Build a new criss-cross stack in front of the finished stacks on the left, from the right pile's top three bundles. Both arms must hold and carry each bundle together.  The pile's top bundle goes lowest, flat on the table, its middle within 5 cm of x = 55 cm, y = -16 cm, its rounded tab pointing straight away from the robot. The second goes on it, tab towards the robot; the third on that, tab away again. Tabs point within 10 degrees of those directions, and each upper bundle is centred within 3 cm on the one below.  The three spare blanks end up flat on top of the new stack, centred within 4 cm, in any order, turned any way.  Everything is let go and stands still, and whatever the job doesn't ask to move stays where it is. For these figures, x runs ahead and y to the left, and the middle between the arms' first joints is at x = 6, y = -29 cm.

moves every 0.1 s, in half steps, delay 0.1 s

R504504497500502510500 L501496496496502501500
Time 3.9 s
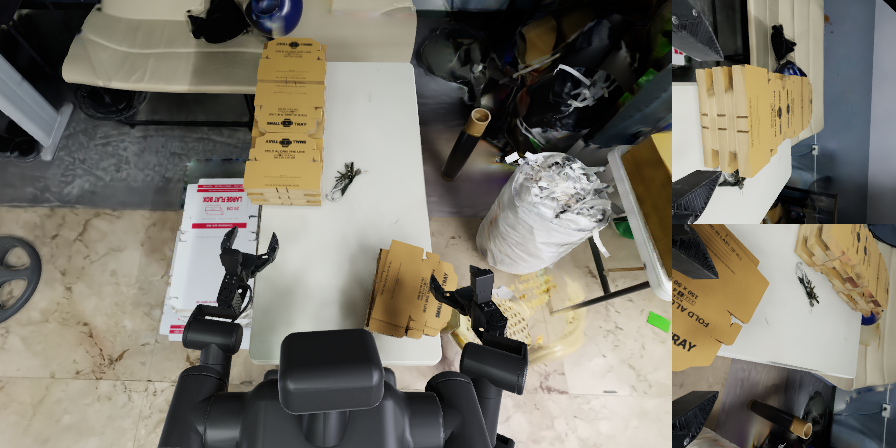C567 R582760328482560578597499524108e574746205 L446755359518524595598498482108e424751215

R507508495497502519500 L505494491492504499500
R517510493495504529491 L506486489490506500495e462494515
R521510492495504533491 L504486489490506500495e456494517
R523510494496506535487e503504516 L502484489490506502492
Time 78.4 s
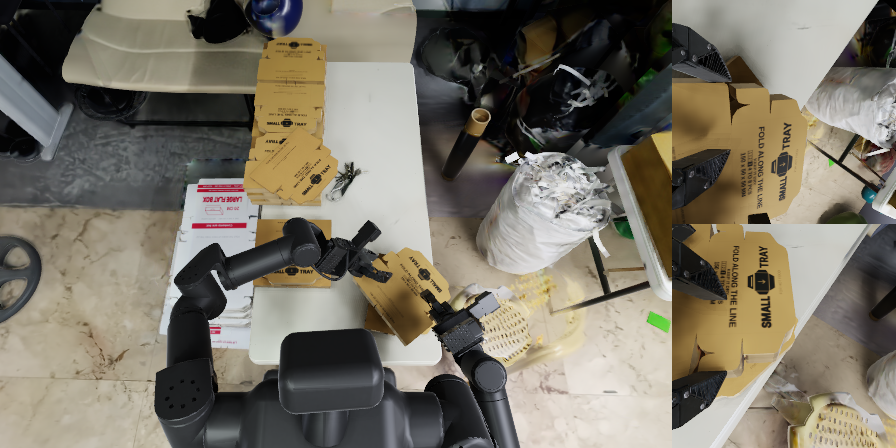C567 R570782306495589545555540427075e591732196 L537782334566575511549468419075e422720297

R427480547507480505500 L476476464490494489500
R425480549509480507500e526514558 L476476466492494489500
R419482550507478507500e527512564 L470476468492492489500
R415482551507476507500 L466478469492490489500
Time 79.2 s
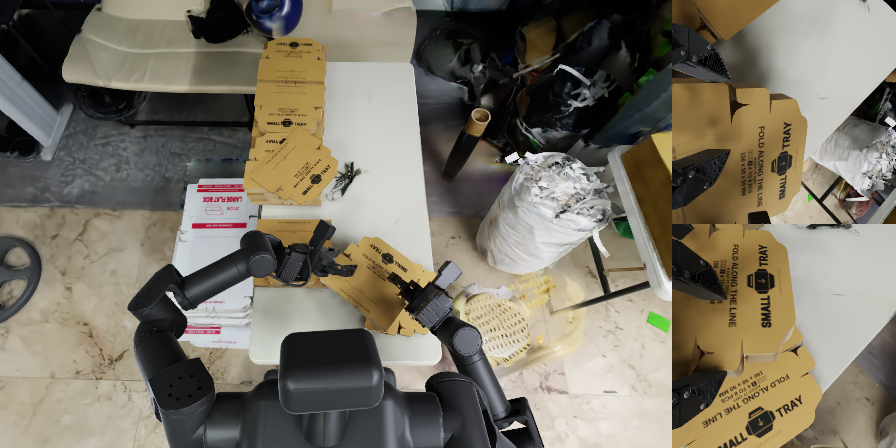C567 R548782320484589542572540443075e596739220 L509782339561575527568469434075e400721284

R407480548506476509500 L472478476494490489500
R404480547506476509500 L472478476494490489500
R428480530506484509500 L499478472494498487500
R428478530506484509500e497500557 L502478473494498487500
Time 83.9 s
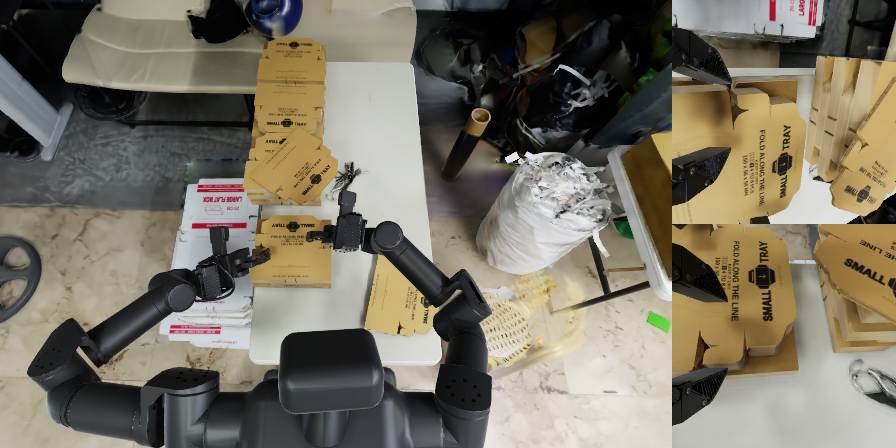C567 R491783357463590524592540495071e575729285 L441783348534575557594468486071e369700251

R517470542514520522500 L476432488
R517490542514524524504 L472432480
R515496540512524524500 L470434479
R510500521507514515500 L480460487
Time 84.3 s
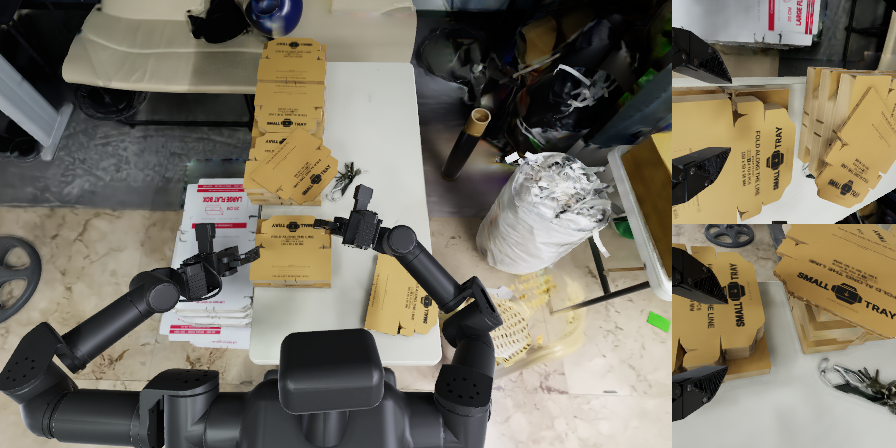C567 R494777367453579540582556487066e580731281 L435770345534575557594468486071e366688247

R512502520506512513506 L480460487
R508494535512518520500 L476448478
R510502525508514513500 L478460490
R510504521506514513506 L480460487
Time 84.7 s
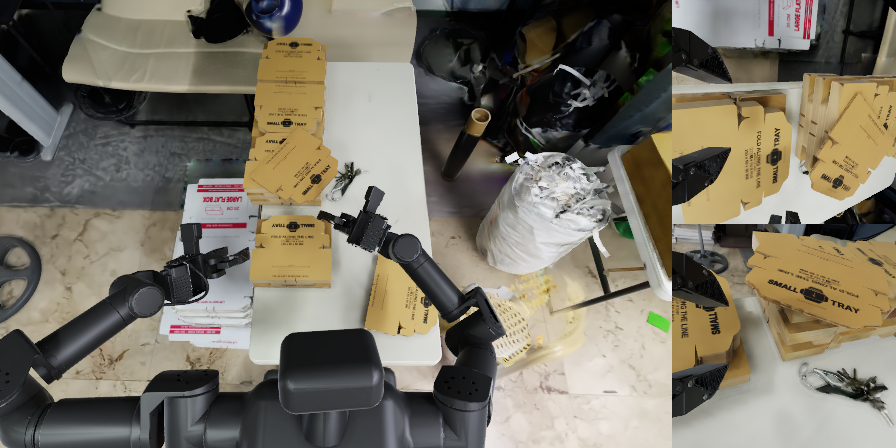C567 R496777372449571549574565483062e582734276 L430762342534575557594469486071e365677242

R510494535512520520500 L478448477
R510500523507514515500e491524473 L478460488
R505502519507514515506e487524474 L484468490
R508494535512520522500 L485462484
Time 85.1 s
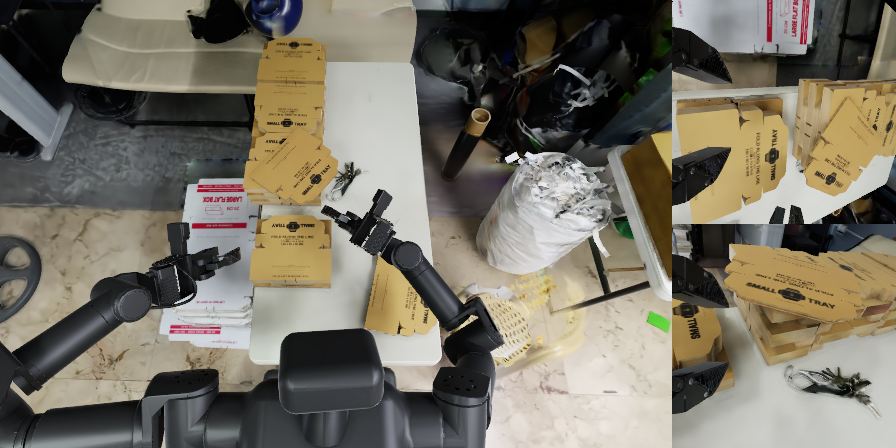C567 R497775378447561559564575480059e581738271 L427755338534575557594468486071e366667238

R513498538512522524505 L484472489e509456482
R513502538512522524500 L495490497e505478495
R511500541512524524504
R511502539512524524500
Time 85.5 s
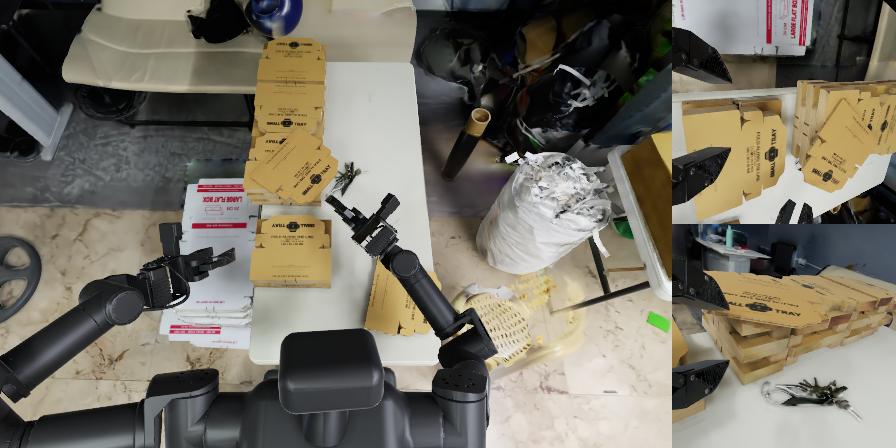C567 R500773387448544573546587480053e577742267 L425752337534575557594468486071e367662236

R511500539513524526504
R513500540513524526500
R511500541512522524505
R510500537510520523500
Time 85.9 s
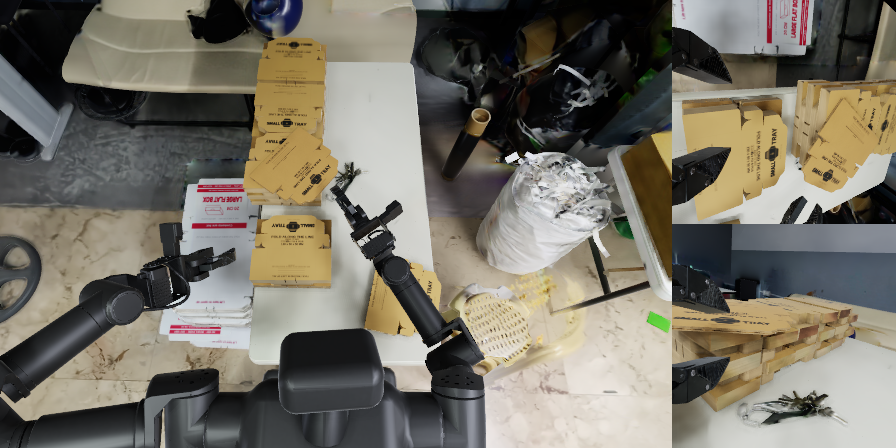C567 R502771396454526585526595484047e570746264 L425751337534575557594468486071e367662236

R508504523507514515500
R505504519504512512506
R506502521506512511500e488496512
R504498522506512511500e490494516
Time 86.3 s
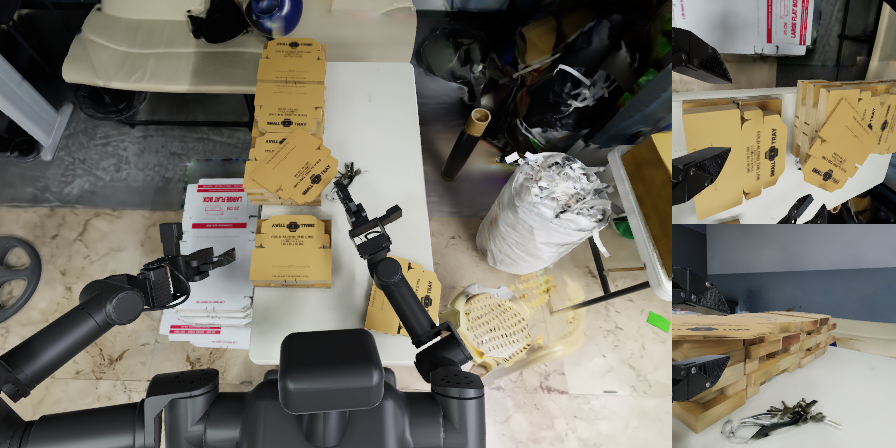C567 R504771401461517590513598487043e564747265 L425751337534575557594468486071e367662236

R503498516505508507500
R500500510503504506500
R500502510501504506508
R502498512503506508500
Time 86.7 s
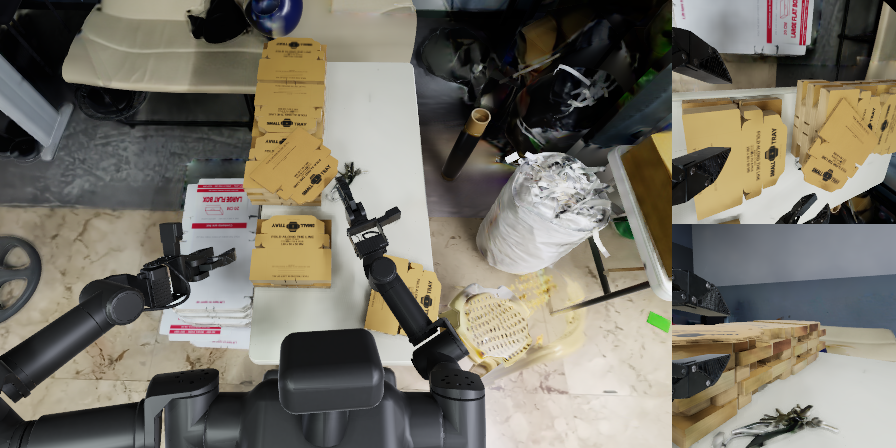C567 R505771403464513592508599489042e563746267 L425751337534575557594468486071e367662236

R502496514503508508500e496492515
R502500512503508508500e501490518
R499498508
R498502502
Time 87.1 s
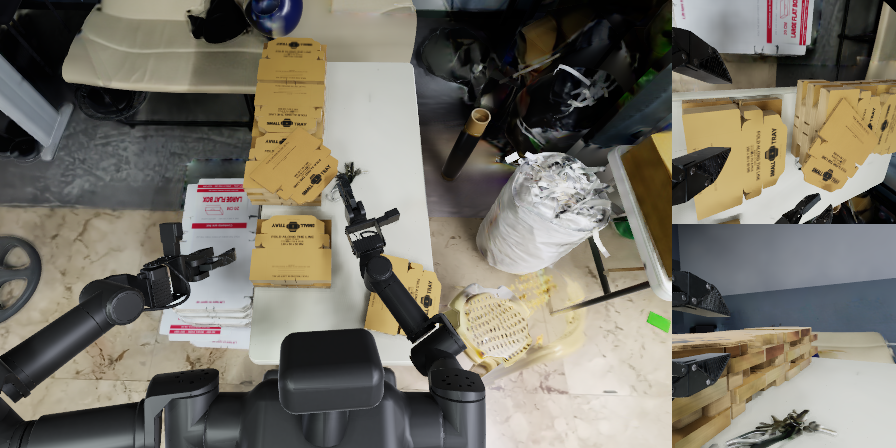C567 R505770406468509594503600492041e562745269 L425751337534575557594468486071e367662236

hold
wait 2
R492502526
R484504549
R477496557
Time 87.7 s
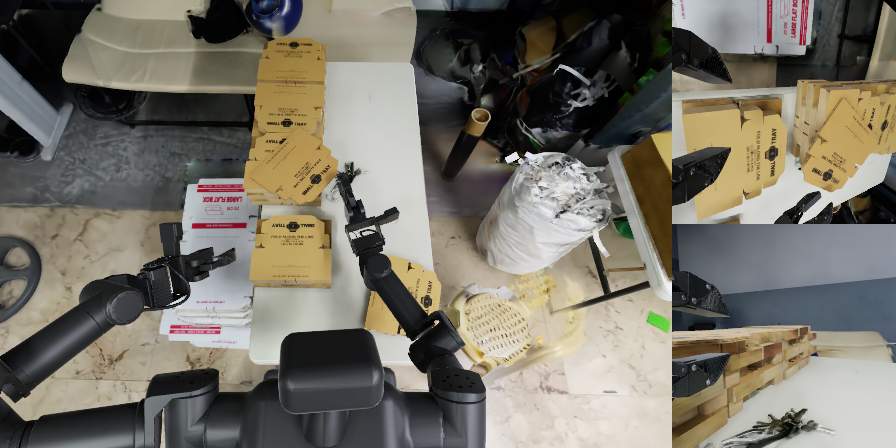C567 R504771410468509594503600491041e559743272 L425751337534575557594468486071e367662236

R481496554500502502500
R489492530500502500490
R492484512e507486517
R496482501500500500462e520492511
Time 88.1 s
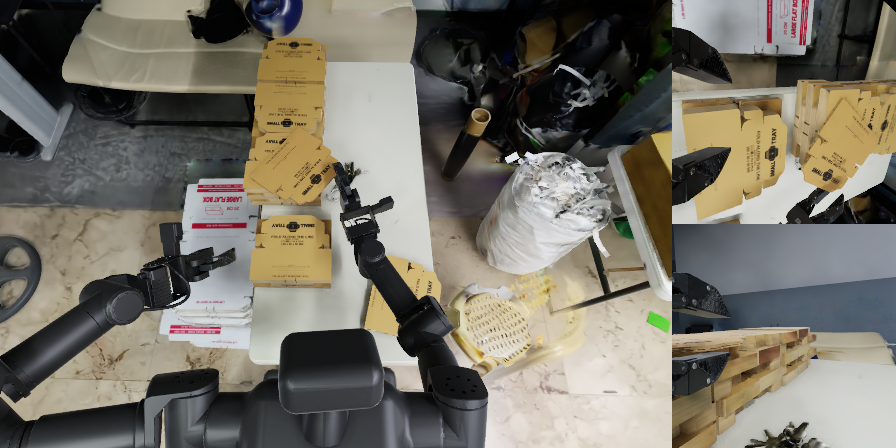C567 R502770417470509595502600491034e554739279 L425751337534575557594468486071e367662236

R496476501502498498466
R494478499502498500477
R498482500
R500492498
